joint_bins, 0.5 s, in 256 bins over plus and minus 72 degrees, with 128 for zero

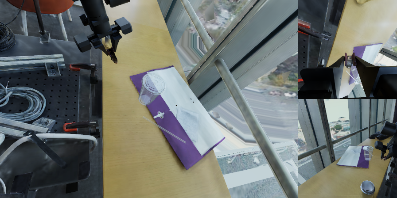R joints 20 106 77 -40 8 -93, 405 125 138, 38 0 -92, 86 37 36, 24. Camera 347 -320 518, 37 50 -79, 93 -16 33

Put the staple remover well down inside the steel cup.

128 129 129 127 130 192 54
